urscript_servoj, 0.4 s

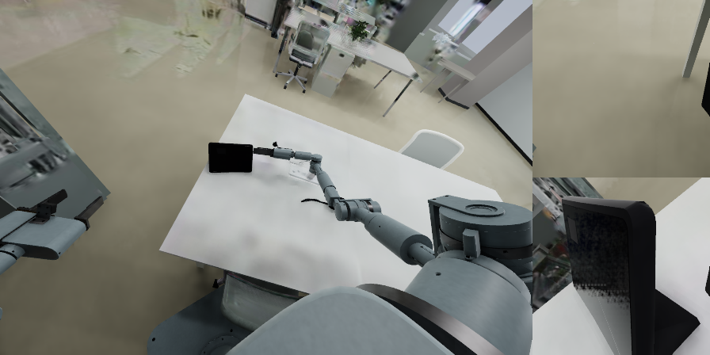R joints 154 -60 -78 -25 94 79 -68, 742 -486 114, 63 73 -28, 45 -63 -63, 88. L joints -112 -78 121 -114 -8 36 3, 677 190 192, 75 -52 -40, -58 -82 -2, 88. Base. Head -34 60. Camera 254 -29 803, 37 -48 -80, -49 -83 27
servoj([2.6832, -1.0494, -1.3567, -0.4390, 1.6471, 1.3714, -1.1928]) # right
rq_move(0) # right
servoj([-1.9590, -1.3658, 2.1114, -1.9913, -0.1460, 0.6240, 0.0545]) # left
rq_move(0) # left
set_base([0.000, 0.000, 0.0000])
set_head([-0.5939, 1.0476])

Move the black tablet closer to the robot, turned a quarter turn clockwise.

servoj([2.7687, -1.0697, -1.4464, -0.3883, 1.6889, 1.3249, -1.1316]) # right
set_base([0.000, 0.000, 0.0009])
